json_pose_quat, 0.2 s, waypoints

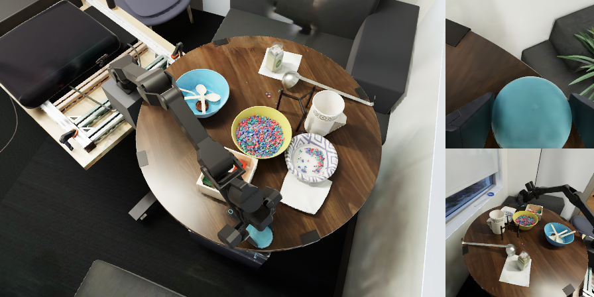R 659 -91 26, 72 -4 -70, -5 -100 0, 52. Camera 702 -289 872, -31 33 -89, 74 68 0
{"arm": {"position": [0.659, -0.091, 0.026], "rotation": [0.011, 0.921, -0.025, 0.390], "gripper": 0.052}}

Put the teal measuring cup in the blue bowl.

{"arm": {"position": [0.653, -0.090, 0.062], "rotation": [0.012, 0.914, -0.024, 0.404], "gripper": 0.047}}
